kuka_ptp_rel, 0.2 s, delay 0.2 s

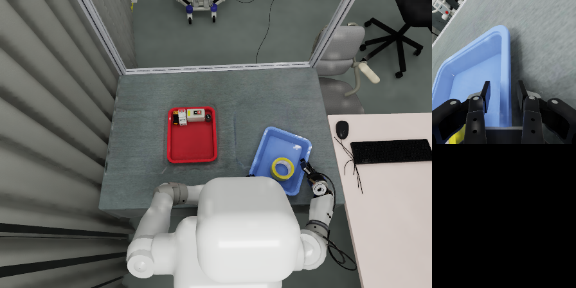R joints 0 -18 -18 -61 30 -18 28, 386 -440 33, 85 9 -52, -30 -72 -62, 39. L joints -41 -1 -104 -68 -123 -4 -26, 310 -159 32, 46 -69 -56, 27 -49 83, 32. Camera 25 33 1234, 37 -2 -93, -3 -100 1

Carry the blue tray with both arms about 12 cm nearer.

R: PTP_REL {A1 0.71, A2 -0.12, A3 -0.47, A4 -1.24, A5 -0.35, A6 0.31, A7 0.68}
R: GRIP(39.1)
L: PTP_REL {A1 -0.30, A2 1.19, A3 -0.11, A4 -2.35, A5 -0.03, A6 -0.48, A7 -1.12}
L: GRIP(32.9)
